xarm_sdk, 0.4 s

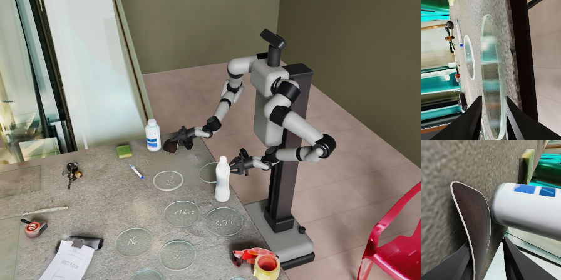R 423 -221 37, 85 -25 -45, 43 -13 89, 28. L 239 92 35, 86 -35 -37, -34 14 -93, 21. Camera 840 1496 1251, -28 -78 -56, -94 34 0
right.set_servo_cartesian([423.5, -220.6, 37.4, 116.9, 0.1, 73.5])
right.set_gripper_position(268)
left.set_servo_cartesian([239.3, 91.9, 34.8, -111.7, -0.2, -112.3])
left.set_gripper_position(200)

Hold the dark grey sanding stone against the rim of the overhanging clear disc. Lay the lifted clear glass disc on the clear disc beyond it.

right.set_servo_cartesian([425.7, -221.0, 41.0, 117.0, -0.2, 73.7])
right.set_gripper_position(0)
left.set_servo_cartesian([240.5, 93.7, 61.9, -112.2, 0.0, -112.1])
left.set_gripper_position(0)
